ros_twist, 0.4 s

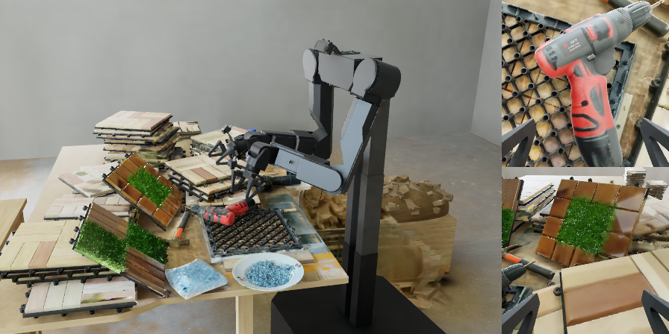R 445 -224 192, 94 2 -35, 2 -100 0, 99. L 413 3 128, 49 8 -87, 19 -98 1, 99. Camera 984 1687 878, -32 -88 -34, -94 34 0

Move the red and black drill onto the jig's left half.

right_twist: {linear: {x: 0.000, y: 0.000, z: 0.000}, angular: {x: 0.00, y: 0.00, z: 0.00}}
right_gripper: {position: 0.099}
left_twist: {linear: {x: 0.026, y: -0.001, z: -0.065}, angular: {x: 0.00, y: 0.05, z: 0.13}}
left_gripper: {position: 0.099}
